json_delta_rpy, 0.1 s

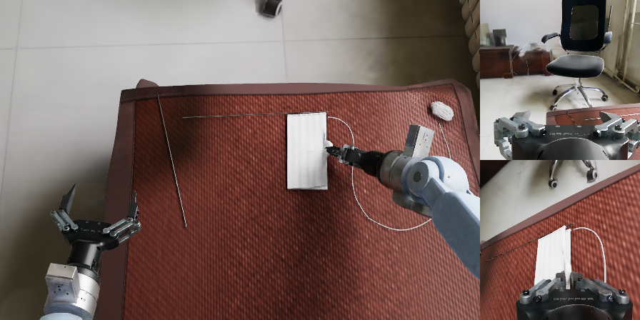R 672 -215 20, 54 49 -68, -2 -80 -60, 10. L 534 213 200, 95 -14 -28, -15 -99 -2, 103. Camera 109 -5 1267, 40 -1 -92, -4 -100 0

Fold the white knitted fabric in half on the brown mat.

{"right": {"position": {"x": -0.5, "y": -4.9, "z": 2.0}, "grip": 0.20}}
